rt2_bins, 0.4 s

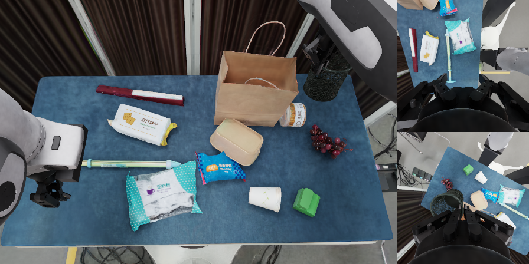R 554 -283 385, -15 -6 -99, -46 89 1, 6. L 328 252 316, 0 2 -100, -100 1 0, 85. Camera 190 -12 869, 39 -1 -92, 0 -100 1

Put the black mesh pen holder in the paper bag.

0 149 149 135 126 116 96 255 128 128 128 128 128 128 0
